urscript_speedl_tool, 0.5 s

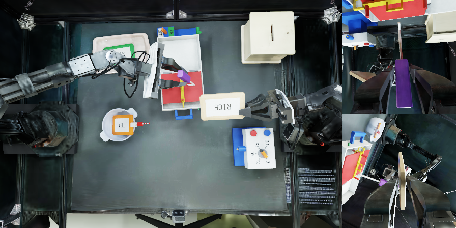R 182 623 51, -95 25 -19, -14 -87 -47, 9. L 21 652 152, 84 54 -10, 11 1 99, 21. Camera 871, -2 100 7, 100 2 0

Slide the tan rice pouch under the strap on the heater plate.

speedl(in_tool([-0.065, -0.123, -0.066, -0.29, 0.01, 0.43]), a=5) # right
rq_move(255) # right
speedl(in_tool([0.000, 0.000, 0.000, 0.00, 0.00, 0.00]), a=5) # left
rq_move(255) # left
